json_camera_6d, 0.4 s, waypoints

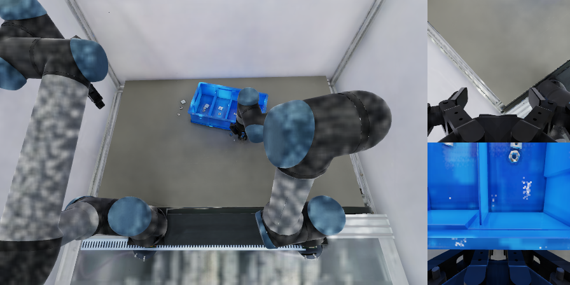R 136 -27 1088, 4 48 88, 97 21 -16, 13. L -376 -136 720, 5 47 88, 77 55 -34, 85. Camera 967, -4 -48 -88
{"right": {"position": [0.136, -0.027, 1.088], "rotation": [0.259, -0.852, 0.455, 0.965, 0.209, -0.157], "gripper": 0.013}, "left": {"position": [-0.376, -0.136, 0.720], "rotation": [0.641, -0.691, 0.335, 0.766, 0.546, -0.340], "gripper": 0.085}}

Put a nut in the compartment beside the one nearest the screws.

{"right": {"position": [0.128, -0.101, 0.980], "rotation": [0.039, -0.877, 0.480, 0.998, 0.015, -0.054], "gripper": 0.000}, "left": {"position": [-0.376, -0.136, 0.720], "rotation": [0.641, -0.691, 0.335, 0.766, 0.546, -0.340], "gripper": 0.085}}
